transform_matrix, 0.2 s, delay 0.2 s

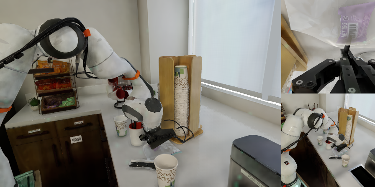R 634 82 26, 30 50 -81, -95 17 -24, 5. Camera 154 -568 527, 54 80 -28, 82 -57 -6
matrix: -0.017 -0.954 0.298 0.634 -0.848 0.172 0.501 0.082 -0.529 -0.244 -0.813 0.026; gripper: 0.005

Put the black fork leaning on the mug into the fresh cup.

matrix: -0.022 -0.956 0.291 0.637 -0.850 0.171 0.499 0.075 -0.527 -0.236 -0.816 0.054; gripper: 0.000
